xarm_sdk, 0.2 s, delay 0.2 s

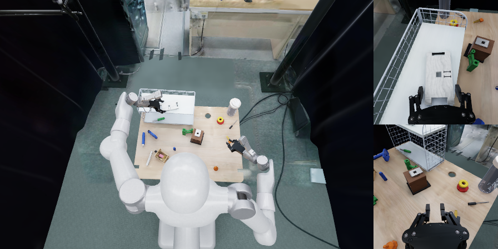R 368 -273 186, 63 62 -47, 70 -71 0, 23. L 604 186 234, 23 -68 -70, -96 -26 -6, 70. Camera -17 -4 1415, 38 2 -92, 3 -100 -1
right.set_servo_cartesian([367.6, -272.8, 186.3, 179.6, -62.1, 44.9])
right.set_gripper_position(272)
left.set_servo_cartesian([603.9, 186.0, 234.2, -175.2, -45.5, -78.3])
left.set_gripper_position(845)

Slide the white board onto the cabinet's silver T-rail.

left.set_servo_cartesian([606.5, 178.2, 224.6, -175.3, -45.4, -78.2])
left.set_gripper_position(363)
